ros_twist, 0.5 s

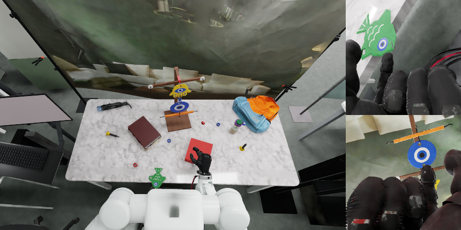R 323 -107 221, 61 73 -31, -76 43 -49, 23, tips -22 -149 180, -17 -171 174, -14 -128 91, -2 -131 77, 6 -133 70. L 122 141 36, 96 -29 -1, 0 1 -100, 36, tips -39 140 197, -20 176 195, -29 126 96, -17 127 82, -2 122 75. Camera -26 -5 1291, 49 2 -87, 1 -100 -1

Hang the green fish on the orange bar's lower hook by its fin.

right_twist: {linear: {x: 0.000, y: 0.000, z: 0.000}, angular: {x: 0.00, y: 0.00, z: 0.00}}
right_gripper: {position: 0.026}
right_thumb: {thumb_x: 0.000, thumb_y: 0.000, thumb_z: 0.000}
right_index: {index_x: 0.000, index_y: 0.000, index_z: 0.000}
right_middle: {middle_x: 0.000, middle_y: 0.000, middle_z: 0.000}
right_ring: {ring_x: 0.000, ring_y: 0.000, ring_z: 0.000}
right_little: {little_x: 0.000, little_y: 0.000, little_z: 0.000}
left_twist: {linear: {x: -0.003, y: 0.002, z: -0.034}, angular: {x: 0.00, y: 0.01, z: 0.01}}
left_gripper: {position: 0.040}
left_thumb: {thumb_x: 0.000, thumb_y: 0.000, thumb_z: 0.000}
left_index: {index_x: 0.000, index_y: 0.000, index_z: 0.000}
left_middle: {middle_x: 0.000, middle_y: 0.000, middle_z: 0.000}
left_ring: {ring_x: 0.000, ring_y: 0.000, ring_z: 0.000}
left_little: {little_x: 0.000, little_y: 0.000, little_z: 0.000}
